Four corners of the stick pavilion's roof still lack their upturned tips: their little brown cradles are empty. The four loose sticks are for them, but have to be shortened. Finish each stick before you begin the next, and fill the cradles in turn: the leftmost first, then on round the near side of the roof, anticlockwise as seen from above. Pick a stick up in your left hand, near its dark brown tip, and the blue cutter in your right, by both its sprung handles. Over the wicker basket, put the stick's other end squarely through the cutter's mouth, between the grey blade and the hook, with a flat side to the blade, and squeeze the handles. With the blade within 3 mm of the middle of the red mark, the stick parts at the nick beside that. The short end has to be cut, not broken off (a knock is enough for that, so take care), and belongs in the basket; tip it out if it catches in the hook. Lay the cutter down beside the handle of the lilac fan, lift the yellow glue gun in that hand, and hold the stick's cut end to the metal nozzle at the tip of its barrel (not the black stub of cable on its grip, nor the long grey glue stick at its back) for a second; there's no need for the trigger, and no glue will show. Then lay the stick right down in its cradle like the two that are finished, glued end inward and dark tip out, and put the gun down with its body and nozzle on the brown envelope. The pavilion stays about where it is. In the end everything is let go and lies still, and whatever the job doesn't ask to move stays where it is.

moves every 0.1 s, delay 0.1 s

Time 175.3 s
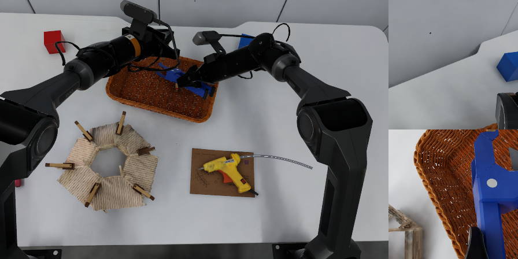C567 R507695361426567507559559556045 L497672387558544569581479446006

R501495499 L510497494503504498494
R500496500 L507498493502503498494
R500497500 L505498493502502499494
L505498494
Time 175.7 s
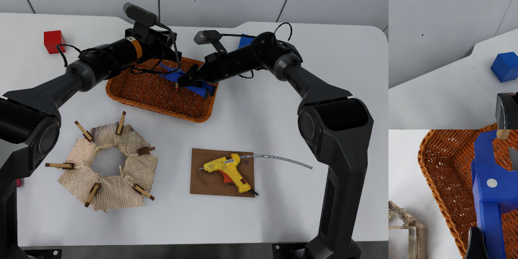C567 R507694361425566506557560556045 L498673386560542568580479443006

L505496496
L505494496
L505494496
L505494496
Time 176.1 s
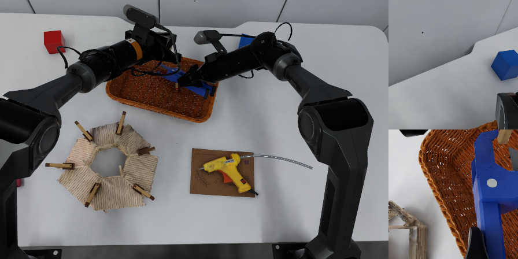C567 R507693361425566506557560556045 L499673386560542568580479443006

L504494497
L503494498
L501495499
L501495500
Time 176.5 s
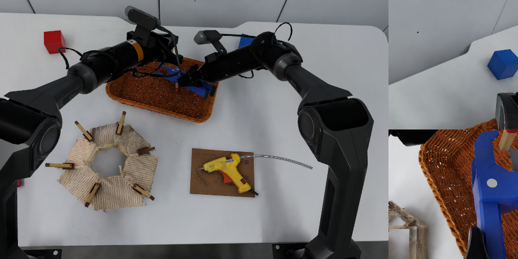C567 R507693361425566506557560556045 L500673385561541568579479442006

L500496500
L500497500
hold
hold
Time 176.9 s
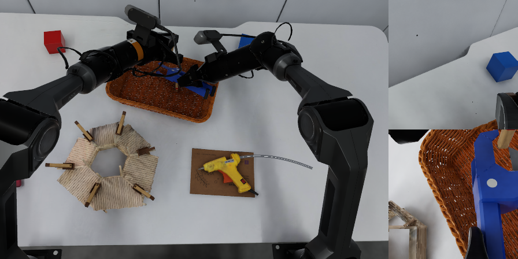C567 R507693361425566506557560556045 L500672385561541568579479442006

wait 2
L499502501499500499494
L499504502
L499506503498499498494
L497508504497498498494
L496512502497498498494
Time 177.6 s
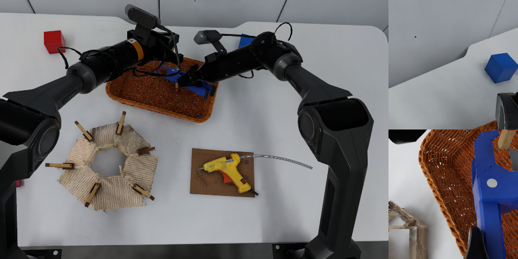C567 R507693361425566506557560556045 L500672385562540568578478442006

L495515499498498498494
L494519495
L493521493
L494518495
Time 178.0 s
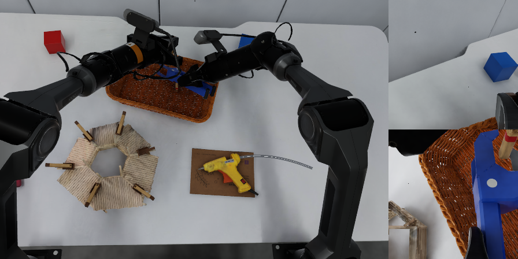C567 R507693361425566506557560556045 L499675383562539568579476443006

L495515496
L496513496
L496514495
L496513496
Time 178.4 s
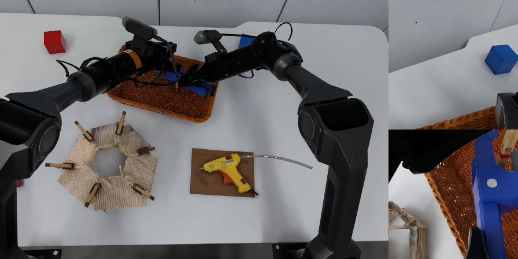C567 R507693361425566506557560556045 L499678381561540568579476443006

L496512496
L497511496
R500501500500500500495 L497509498
R500500500500500500505 L498507499
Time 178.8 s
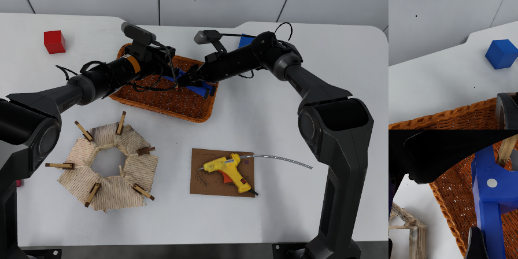C567 R507693361425566506557560556043 L498680380561540568579476443006

L498506500
L498506500
L498506500
L498506500
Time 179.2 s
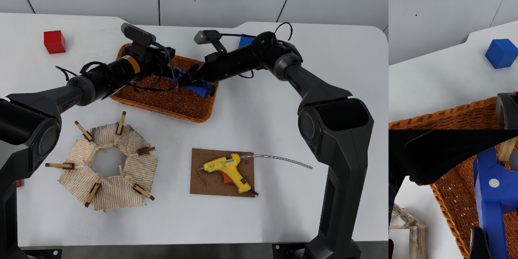C567 R507693361425566506557560556042 L498680379562540568579476443006

L498505501
L498505501
L499504501
L499503501
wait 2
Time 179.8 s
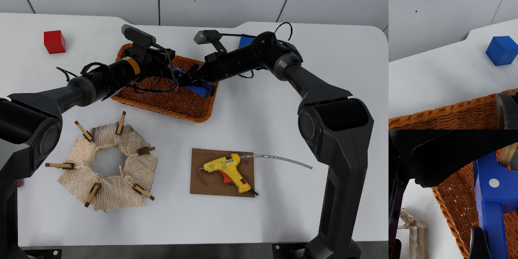C567 R507693361425566506557560556042 L498681379561540568579475443006

hold
hold
L500498501
L500497502
L500497501
L501497501
L501498501
L500498501
L500498501
L500498501
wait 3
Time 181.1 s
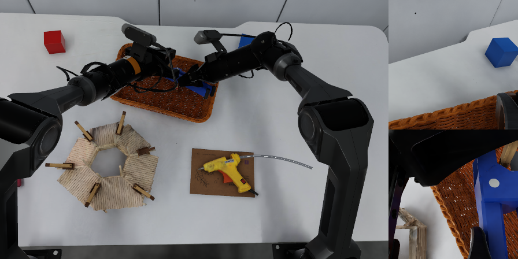C567 R507693361425566506557560556042 L498681380562540568578475443006

hold
R500500500500500500490
hold
hold
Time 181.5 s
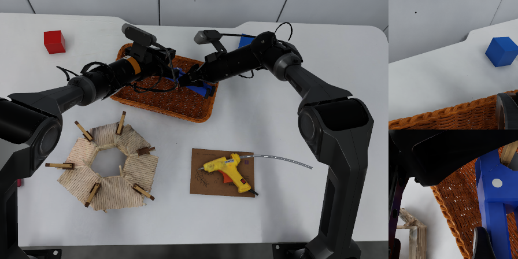C567 R507693361425566506557560556034 L498681380562540568579475443006

hold
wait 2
R500500500500500500493
R500500500500500500493
R500501500500500500494
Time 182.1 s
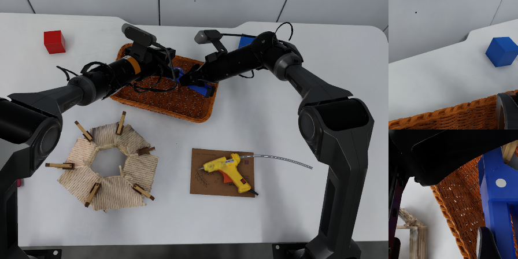C567 R507693360425566505557560556030 L498681380562540568579475443006

hold
hold
hold
hold
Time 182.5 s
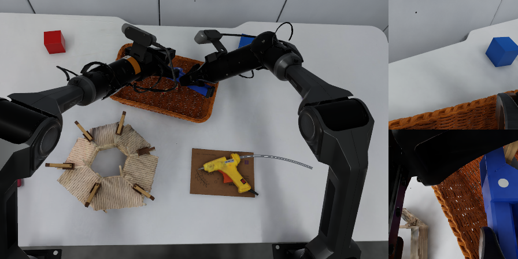C567 R507693360425566505557560556029 L498681380561540568579475443006

hold
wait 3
R500501501500500499514
R500501501500500499514
R500501500500500500506
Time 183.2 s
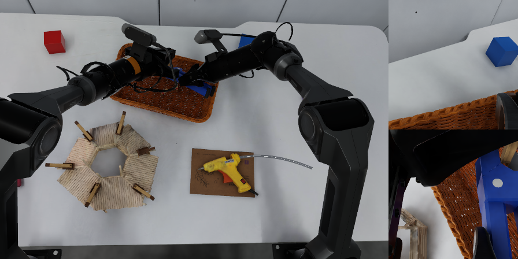C567 R507693361425566506557560556041 L498681380561540568579475443006

hold
hold
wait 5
R500500500 L501496502
R501500499 L502493505
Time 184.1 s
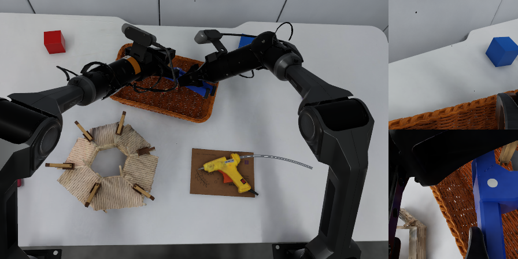C567 R507693361425566506557560556044 L498681380561540568579476443006

R507500495 L504488509
R512500490500501499500 L505484512
R522499485501503496500 L507483505498500498494
R529495484503504493500 L509485498497500496494
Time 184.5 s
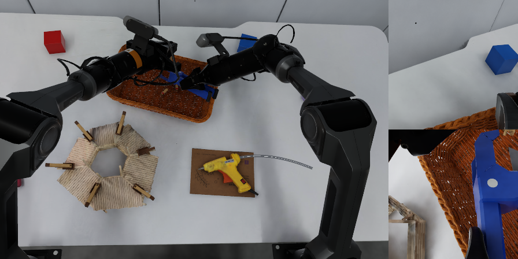C567 R510695358426567506558559555044 L499676383562540568578476443006

R531494488505506489500 L512486483495500492494
R532495490506507486500 L516484471494501488494
R526497493505507488500 L517487468494501488494
R523498494505507488500 L518486464494501486494
